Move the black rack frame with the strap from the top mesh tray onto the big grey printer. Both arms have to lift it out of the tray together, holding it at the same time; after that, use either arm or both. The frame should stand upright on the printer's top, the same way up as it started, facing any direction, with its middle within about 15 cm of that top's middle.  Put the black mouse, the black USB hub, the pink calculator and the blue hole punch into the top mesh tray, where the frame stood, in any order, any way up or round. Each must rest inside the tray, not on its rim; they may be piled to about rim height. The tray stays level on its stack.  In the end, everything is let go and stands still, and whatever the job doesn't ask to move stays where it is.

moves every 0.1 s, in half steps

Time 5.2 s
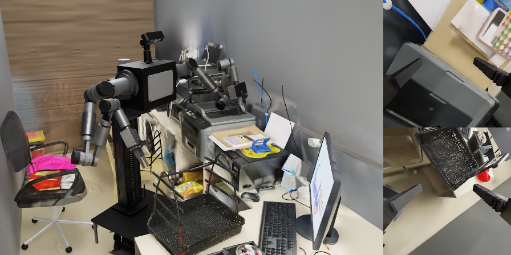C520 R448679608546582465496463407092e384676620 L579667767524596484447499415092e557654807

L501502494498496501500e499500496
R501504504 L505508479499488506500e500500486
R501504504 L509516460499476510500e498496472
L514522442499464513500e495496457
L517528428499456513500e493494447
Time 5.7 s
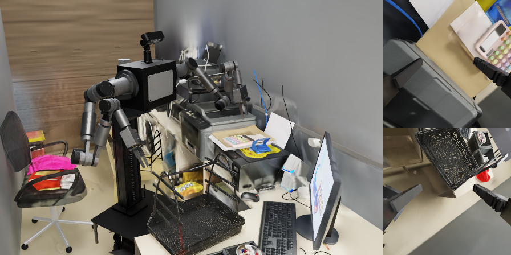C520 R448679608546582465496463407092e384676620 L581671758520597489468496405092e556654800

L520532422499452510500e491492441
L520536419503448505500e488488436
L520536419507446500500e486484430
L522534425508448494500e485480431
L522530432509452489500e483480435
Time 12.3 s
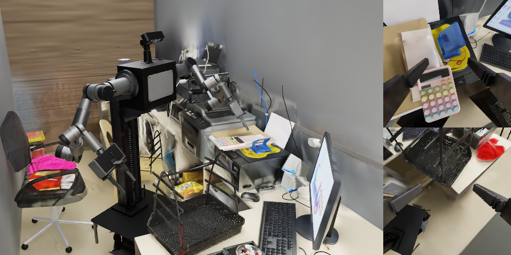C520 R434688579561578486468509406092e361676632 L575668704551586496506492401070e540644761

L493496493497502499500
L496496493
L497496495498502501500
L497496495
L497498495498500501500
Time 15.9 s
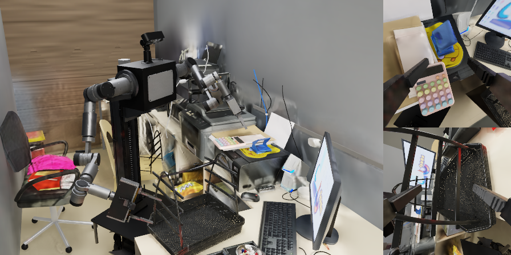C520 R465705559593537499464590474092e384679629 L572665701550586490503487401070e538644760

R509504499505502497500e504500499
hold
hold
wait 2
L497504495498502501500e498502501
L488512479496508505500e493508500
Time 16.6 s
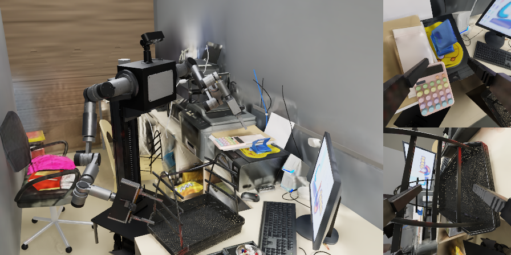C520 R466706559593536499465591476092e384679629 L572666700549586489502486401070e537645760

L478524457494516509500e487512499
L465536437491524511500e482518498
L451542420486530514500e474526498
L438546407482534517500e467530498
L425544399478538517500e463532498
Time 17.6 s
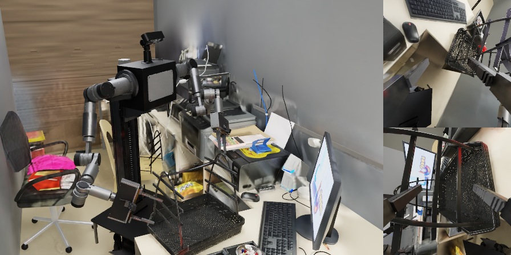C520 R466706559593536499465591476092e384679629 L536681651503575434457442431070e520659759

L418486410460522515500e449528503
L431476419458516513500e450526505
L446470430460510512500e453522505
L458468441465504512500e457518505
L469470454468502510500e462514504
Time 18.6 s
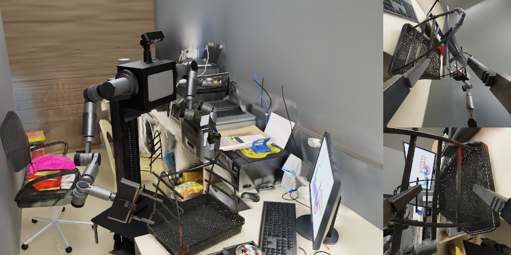C520 R466706559593536499465591476092e384679629 L519669626488533406461412474070e502666761

hold
hold
hold
hold
R509506499 L501504494501500502480
R519514497 L501506487501500502480
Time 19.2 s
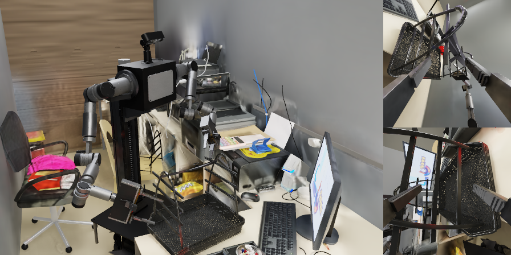C520 R467706558594535499465591476092e385679628 L519670625487533407462411474058e503666761

R515510497 L501502490500500500488
R516508499 L498502489e529498504
R521510498 L498504487e537496504
R514508500 L502506492
R514506500 L499502491
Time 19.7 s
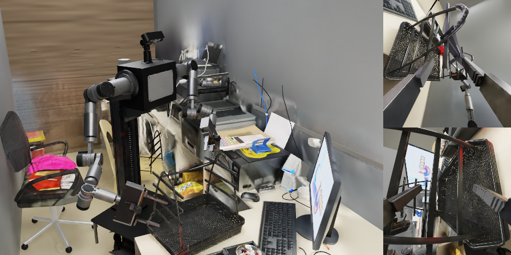C520 R471708558594535499466591476092e388679628 L518671623487533406462411474051e507665760

R519508499 L498502489
R519508499 L499502488e521492498
R517506500 L501502490e524492500
R516506502 L502504492
R514506500 L499502491
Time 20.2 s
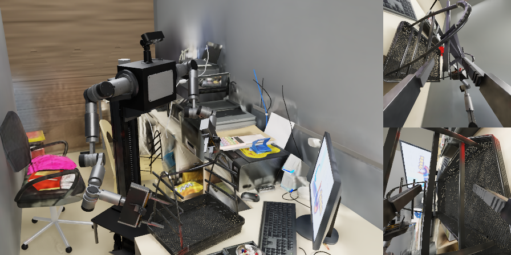C520 R476710558594535498466591476092e390679627 L518672620487533407462411474050e510663760

R512504499 L497502492
R512504499 L498500494
R513504501 L500502493e522494500
R510504501 L500502493e524494500
R507504500 L502502496
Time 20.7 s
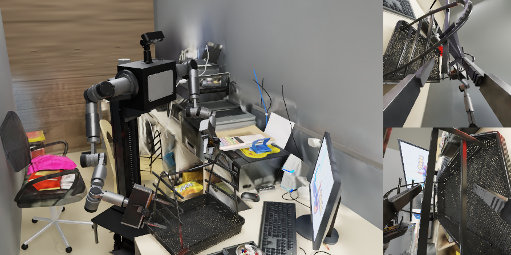C520 R479711557594535498466591476092e392679627 L518672618487533406462411474050e513662759

R507504500 L499500496
R507502500 L499500496
R506502501
R506502501 L499500496
R504504499 L498502497e517494500
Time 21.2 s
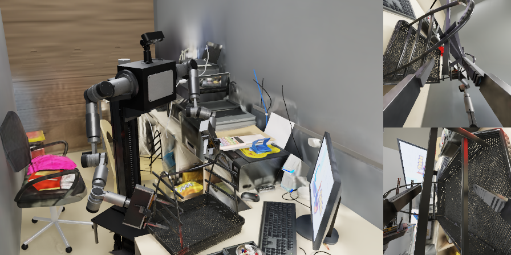C520 R480712558594535498466591476092e393679627 L517673617487533406462411474050e513661758

R504502499 L499500498e518494502
R504502499 L503500498
R504502499
R506502501 L499500496
R506502501
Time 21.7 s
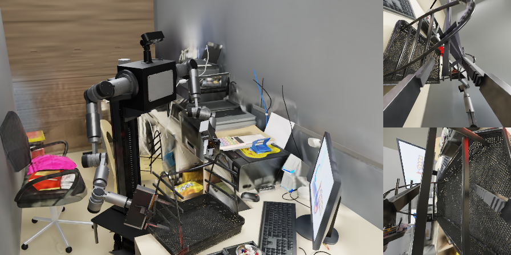C520 R482712557594535498466591476092e394678627 L518673617487533407462411474050e515660759

R504502499 L501500497
R504502499 L499500498
R504502499 L498500497e514494500
R503502501 L499502496e517492500
R503502501 L502502496
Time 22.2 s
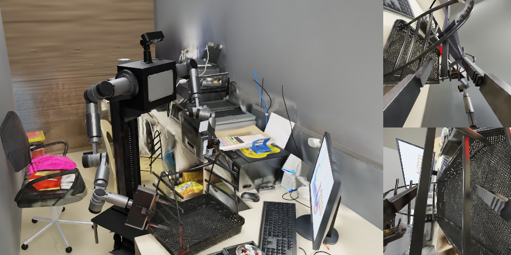C520 R483713557594535498466591476092e394678627 L517673616487533406462411474050e517660758

R503502501
hold
hold
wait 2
R500500500501500502460 L500500500500500500460
R500500500501500502460 L500500500500500500460
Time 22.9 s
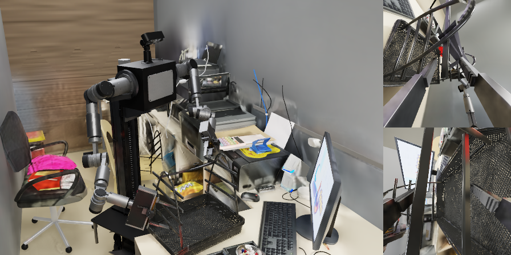C520 R483713558593536499465591476076e395678627 L517673616487533406462411474034e517659758

R500500500500500500460 L500500500500500500460
R500500500500500500460 L500500500500500500473
R502500499500500500460 L500500500500500500486
R500500500500500500460 L500498500500500500492
R500500500500500500460 L500498500500500500492
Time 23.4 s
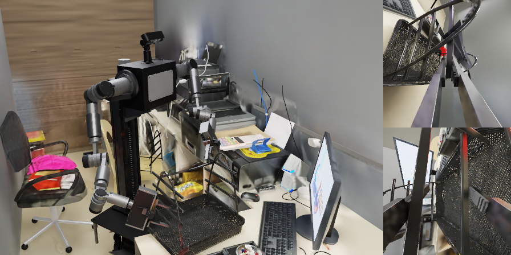C520 R483714558593536499464591477065e395678627 L518674616487534407462412473009e517659758

L500498500500500500492
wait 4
R500492500 L500492500
R500486500 L500486500
R500472500 L500474500
R500460500 L500462500
R500444500 L500444500
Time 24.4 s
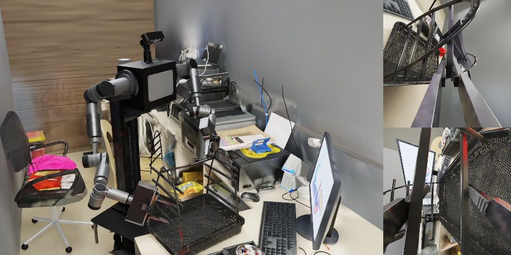C520 R483707558593537499464591478065e395678627 L517667616487534407462412473009e518658757

R500434500 L500434500
R500432500 L500432500e521474488
R500432500 L502432499e524472489
R501442502 L502444499
R503454501 L500456500
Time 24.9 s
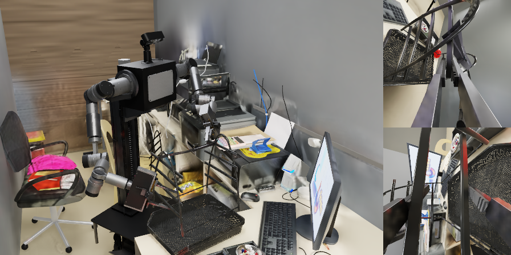C520 R483691558593537498464591478064e395678625 L517651616487534407461412473009e521652754

R500476500 L500478500
R500492500 L500494500
hold
hold
L502502499500500500540
L500500500500500500540
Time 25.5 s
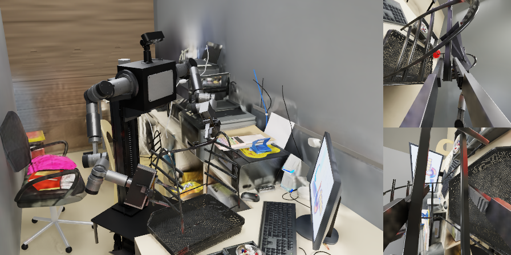C520 R483689558593537499464590475064e395677625 L517649616487534407462411473023e522651754

L500500500500500500539
L500500500500500500526
L503502501500500500513
hold
hold
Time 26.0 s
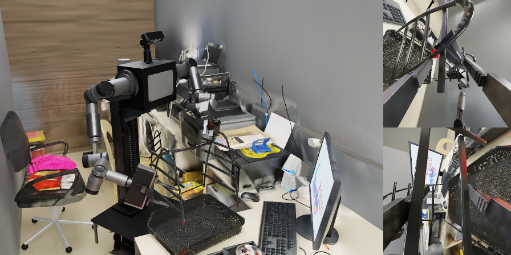C520 R483689558593537499464590476064e395677625 L517648616487533407462411474056e522651754

hold
hold
L502488518
L505478535
L507476543
L507478543
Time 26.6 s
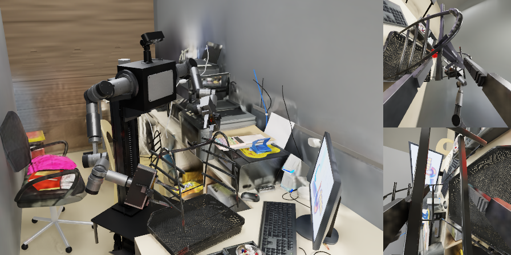C520 R483689558593537499464590476064e395677625 L518643623487533406462411474056e524653757

L507476543
L507476543
L504488524
L502498506
hold
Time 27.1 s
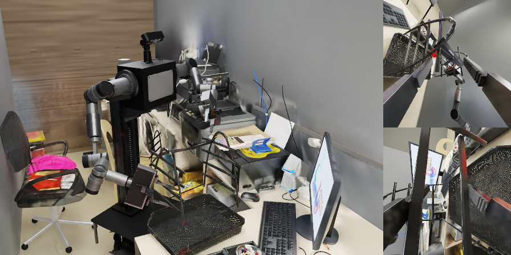C520 R483689558593537499464590476064e395677625 L519639629487532406462411474056e526655759

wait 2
L497504499501502494500e496500498
L488516496503506483500e484500491
L478528493506510469500e472500483
L471536493509512460500e460500476
L467538493512516453500e451496473
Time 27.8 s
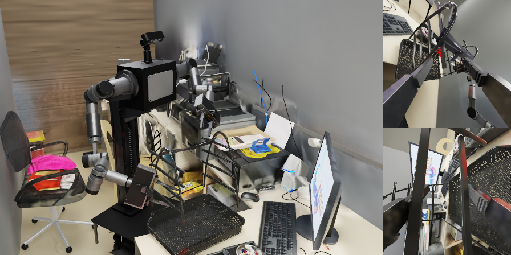C520 R483689558593537499464590476064e395677625 L515646628489541409439426474056e520655756

L463536496513518451500e448494472
L464532497511518452500e449492474
L468526500513518458500e454492478
L475518502509516467500e464490483
L484508501504510481500e479496490
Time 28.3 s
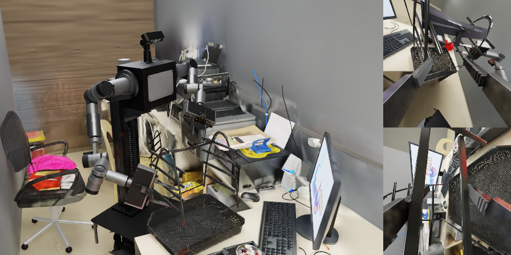C520 R483689558593537499464590476064e395677625 L507652628493552415412457480056e509653750

L496506501503502493500e491498497
hold
hold
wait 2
L500506500e500502500
L503526501504502495500e497506502
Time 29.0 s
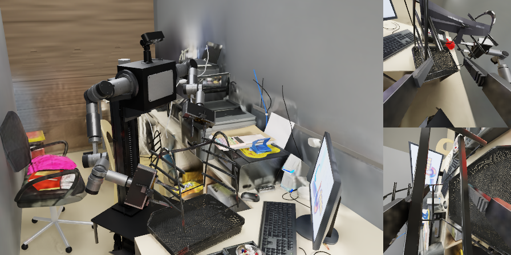C520 R483689558593537499464590476064e395677625 L507654628494554416411459480056e507654750

L506552501507506488500e492512506
L507578500509508482500e485518510
L507602503512510478500e480522513
L504624509515514476500e478528517
L498644518519518471500e475530520
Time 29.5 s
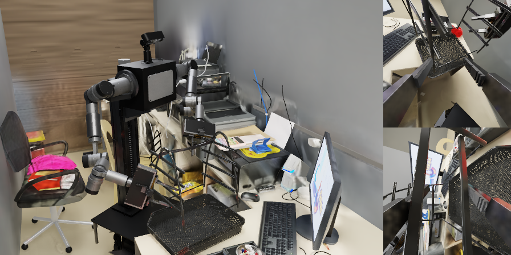C520 R483689558593537499464590476064e395677625 L508680629498564423403480487056e503659753

L488658529521522467500e470532523
L478670539523528466500e465534526
L467678551523534466500e461534528
L455680562524538464500e460532530
L442682575525544466500e457530529
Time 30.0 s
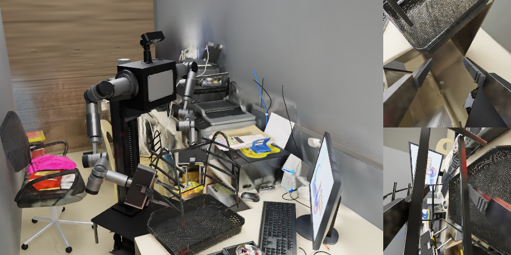C520 R483689558593537499464590476064e395677625 L501725642500579438402514517056e494667760

L427676585524550467500e456528532
L415668596523554470500e455526533
L405656602523556473500e454522531
L398642607520558477500e455518530
L392626609517558482500e458516531
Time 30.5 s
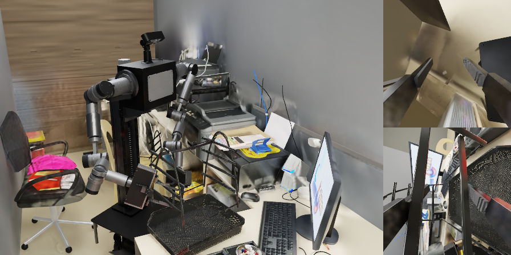C520 R483689558593537499464590476064e395677625 L477767668495590456431529566056e482673768

L392610609514556486500e460514530
L396592604512554489500e462510526
L402574595510548493500e466506521
L414560584508540494500e471504517
L429544570507534496500e477502516
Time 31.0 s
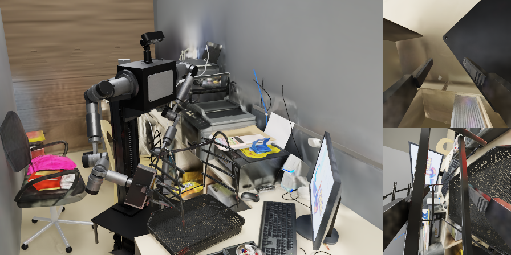C520 R483689558593537499464590476064e395677625 L453788693487594470470525592056e473675774

L447528550503526498500e483502511
L468516528502514499500e490502507
L488506511e497500502
hold
hold
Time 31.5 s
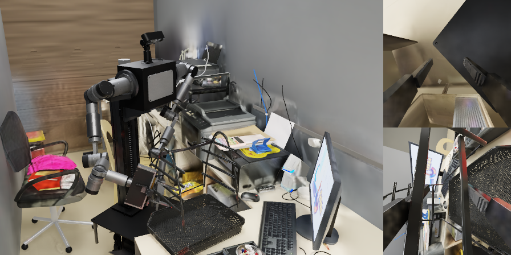C520 R483689558593537499464590476064e396677625 L447791698485595472479524595056e471676776

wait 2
R509492511e504502502
R532472541502492496490e514504510
R560444585506484494490e530504516
R581418628509478492490e541506525
R589400664509472492490e550506531
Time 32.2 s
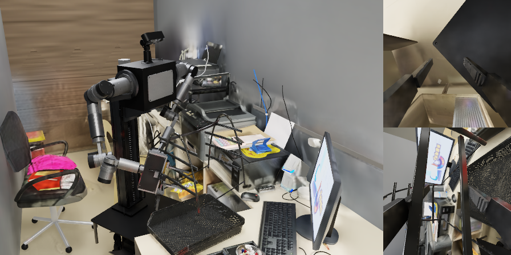C520 R497675579594532512471593477064e402678629 L447791698485595472479524595056e471676776

R581388692507466493490e557502534
R565386707507466493490e558500536
R545392711506466494490e553500539
R523404699502468496490e551496536
R507422671499472496490e543494531
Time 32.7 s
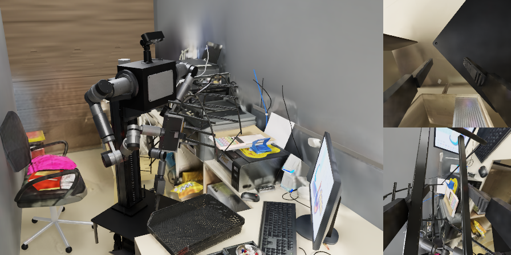C520 R509648632587527542482595475064e415678638 L447791698485595472479524595056e471676776

R496444630498480497490e531496525
R495468578499488498490e519498514
R497488528e508498504
R499498503
hold
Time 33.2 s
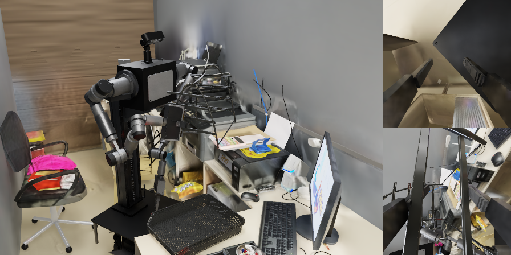C520 R508643646584526548485595474064e419678642 L447791698485595472479524595056e471676776

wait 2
R512496507503500501490e505498504
R535492527509496499490e519496514
R568486558515492497490e535492530
R596480592518486495490e548486543
R616478627522484497490e558480555
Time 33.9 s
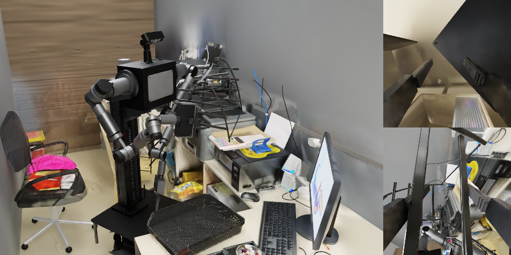C520 R525640661580518556488598484064e427676649 L447791698485595472479524595056e471676776

R627478660519482499490e565472565
R626484695514480500490e565464572
R615492724508480502490e561460577
R594502743501482504490e556454580
R570514747492484503490e549452580
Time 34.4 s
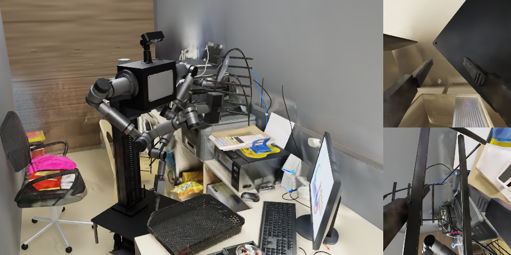C520 R555639716570516570487599490064e442666667 L447791698485595472479524595056e471676776

R545524739486484500490e540452577
R524528718481488496490e532452573
R508530687478490493490e522458565
R498528648482492491490e514464553
R494522605486496493490e508474538
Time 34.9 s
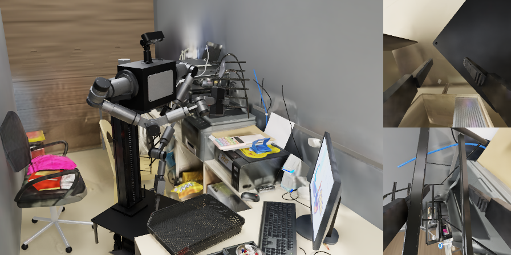C520 R559648765564525573493596473064e449656683 L447791698485595472479524595056e471676776

R495512561491498497490e506484523
R498502523e502492511
R501498504
hold
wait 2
R508504504
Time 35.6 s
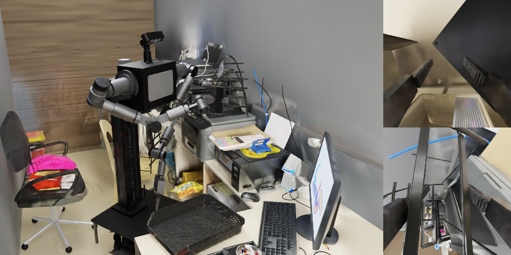C520 R559649770563527572494595470064e449654686 L447791698485595472479524595056e471676776

R514510510500498500490
R515510512
R512506511500498500490
R511506509
R511506509497498499490e514482496
